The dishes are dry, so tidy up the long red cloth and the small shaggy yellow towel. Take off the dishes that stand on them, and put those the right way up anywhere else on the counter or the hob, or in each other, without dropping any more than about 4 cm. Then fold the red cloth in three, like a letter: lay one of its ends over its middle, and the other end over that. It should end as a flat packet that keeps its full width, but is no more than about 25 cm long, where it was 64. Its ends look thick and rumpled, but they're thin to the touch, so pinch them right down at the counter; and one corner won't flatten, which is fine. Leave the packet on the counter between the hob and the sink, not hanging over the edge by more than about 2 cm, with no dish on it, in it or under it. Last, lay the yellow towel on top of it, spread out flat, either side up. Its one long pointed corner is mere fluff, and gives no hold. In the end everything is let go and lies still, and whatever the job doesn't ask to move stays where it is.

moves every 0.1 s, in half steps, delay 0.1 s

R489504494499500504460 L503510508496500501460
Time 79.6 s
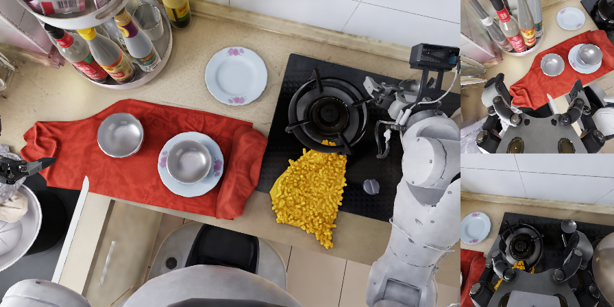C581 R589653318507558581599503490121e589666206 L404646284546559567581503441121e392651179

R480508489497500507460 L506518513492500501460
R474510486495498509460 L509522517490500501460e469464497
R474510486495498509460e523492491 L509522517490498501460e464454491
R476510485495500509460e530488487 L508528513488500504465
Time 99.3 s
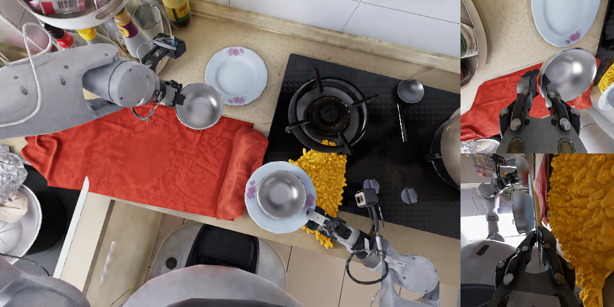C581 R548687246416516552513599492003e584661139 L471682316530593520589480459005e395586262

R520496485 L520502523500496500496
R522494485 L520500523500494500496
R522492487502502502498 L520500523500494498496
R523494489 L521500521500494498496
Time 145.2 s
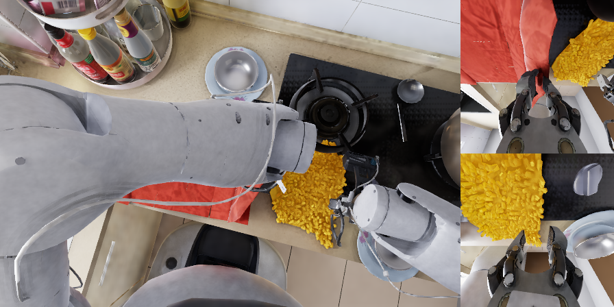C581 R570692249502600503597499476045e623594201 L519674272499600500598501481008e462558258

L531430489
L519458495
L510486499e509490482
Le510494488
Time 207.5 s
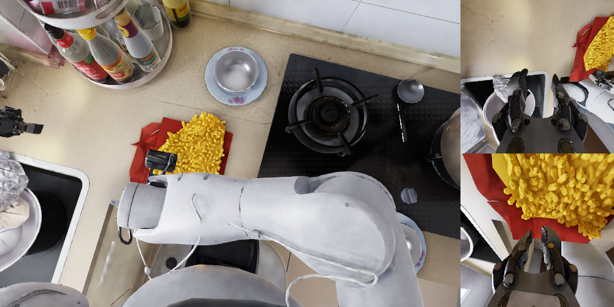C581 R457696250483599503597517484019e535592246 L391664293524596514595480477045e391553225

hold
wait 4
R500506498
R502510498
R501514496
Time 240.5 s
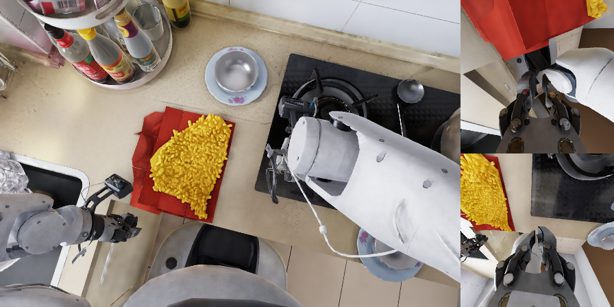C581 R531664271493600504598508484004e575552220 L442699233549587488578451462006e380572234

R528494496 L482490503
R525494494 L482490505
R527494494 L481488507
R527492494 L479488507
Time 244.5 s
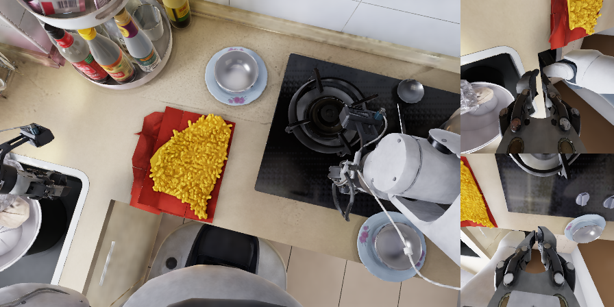C581 R558659265494600505598507484004e590550204 L408674258544589489583455468006e394550227

L495496509
L495496507e488506488
L495498505500500502500e485506484
L497498509
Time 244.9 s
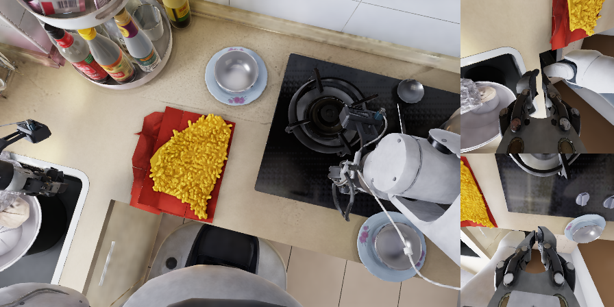C581 R558659265494600505598507484004e590550204 L407673260544589489584455468006e394551226

L497496505
L495496505
L495496507498498500500e486508488
L495498507e483510484
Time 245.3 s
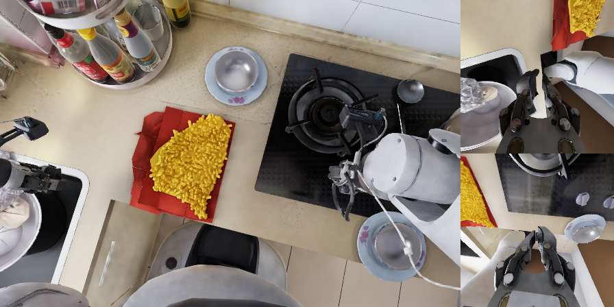C581 R558659265494600505598507484004e590550204 L406672261543590490584456469006e393551225

L497498509
L495496507
L497496507
L497496507500500502500
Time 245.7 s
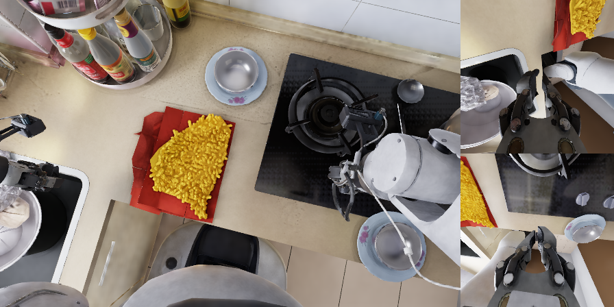C581 R558659265494600505598507484004e590550204 L405672263543590490584456469006e391552223

L497498505e488506488
Le488508488
hold
hold
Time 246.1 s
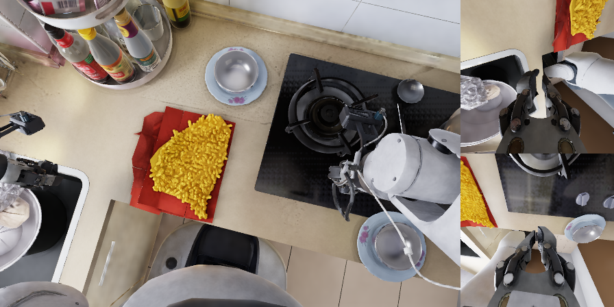C581 R558659265494600505598507484004e590550204 L405671264543590490585457469006e389553222

hold
hold
R500500500500500500540 L500500498500500500540
R500500500500500500540 L500500498500500500540
R500500500500500500540 L500500500500500500540
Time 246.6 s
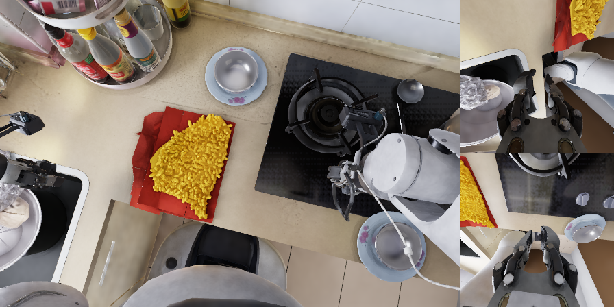C581 R558659265494600505598507484026e590550204 L404671264542590490585457469027e389553222

R500500500500500500536 L502500500500500500535
R500500500500500500524 L502500500500500500523
R500500500500500500511 L502500500500500500511
hold
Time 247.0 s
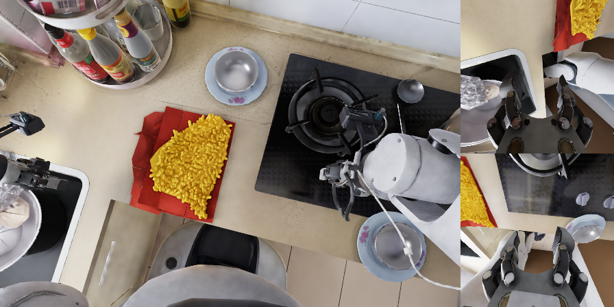C581 R558659265494600505598507484071e590550204 L404671263542590490585457470071e389553222

hold
hold
hold
hold
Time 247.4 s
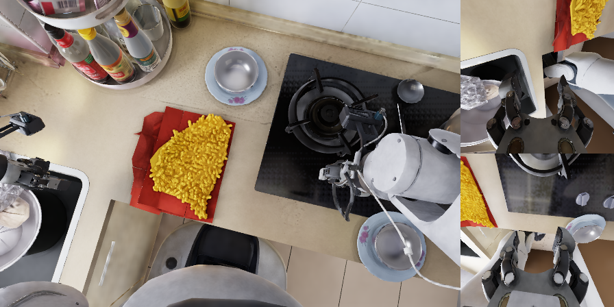C581 R558659265494600505598507484072e590550204 L404671263542590490585457470072e389553222

hold
hold
hold
hold
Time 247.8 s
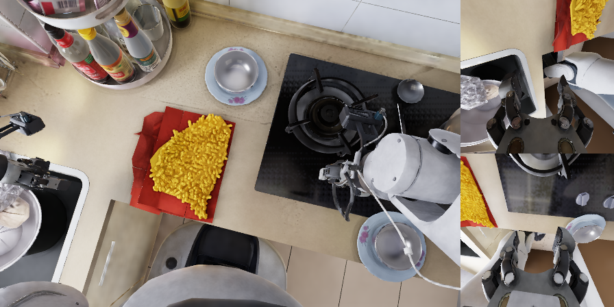C581 R558659265494600505598507484072e590550204 L404671263542590490585457470072e389553222

hold
hold
hold
hold
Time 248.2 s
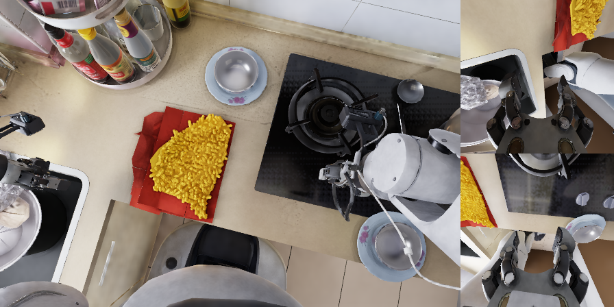C581 R558659265494600505598507484072e590550204 L404671263542590490585457470072e389553222

done
